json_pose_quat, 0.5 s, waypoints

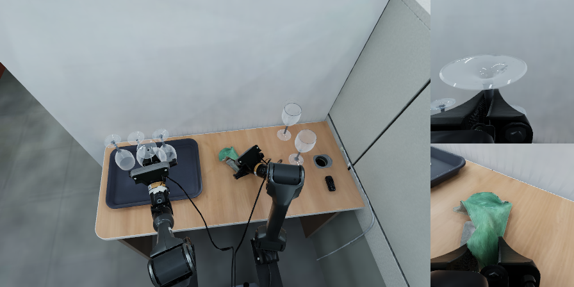R 368 -114 25, 65 44 -62, 57 -82 1, 25. L 322 227 273, 98 17 14, 17 -98 4, 8. Camera -173 26 1047, 54 -4 -84, -11 -99 -3
{"right": {"position": [0.368, -0.114, 0.025], "rotation": [0.124, -0.857, -0.271, -0.421], "gripper": 0.025}, "left": {"position": [0.322, 0.227, 0.273], "rotation": [0.049, -0.652, -0.072, -0.753], "gripper": 0.008}}

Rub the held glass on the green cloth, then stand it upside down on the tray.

{"right": {"position": [0.368, -0.114, 0.024], "rotation": [0.121, -0.859, -0.271, -0.417], "gripper": 0.000}, "left": {"position": [0.340, 0.371, 0.214], "rotation": [0.239, -0.684, -0.283, -0.628], "gripper": 0.000}}
